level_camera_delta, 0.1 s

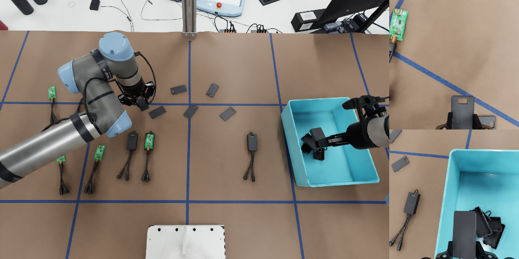R 431 645 189, -19 98 11, 97 16 19, 38. L -201 732 381, 0 100 0, 88 0 47, 34. Camera 796, 1 94 34, 100 -1 0

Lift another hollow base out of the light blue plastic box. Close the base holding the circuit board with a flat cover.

R455476504497506516462 L486503395500538500466
